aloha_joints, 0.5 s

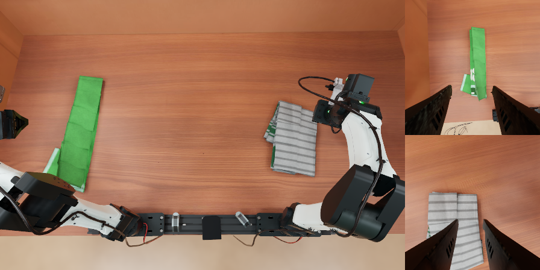R joints -20 91 63 -39 -2 -3, 341 -373 115, 38 -12 -92, -30 -95 0, 44. L joints 55 105 119 -90 23 57, 257 513 288, 45 -4 -89, -7 -100 1, 63. Camera 12 12 890, 32 1 -95, 0 -100 -1
[0.953, 1.833, 2.072, -1.577, 0.401, 0.998, 0.69, -0.354, 1.587, 1.092, -0.674, -0.029, -0.059, 0.48]

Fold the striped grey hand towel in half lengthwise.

[0.953, 1.833, 2.072, -1.577, 0.401, 0.998, 0.68, -0.381, 1.711, 1.127, -0.590, -0.061, -0.141, 0.47]
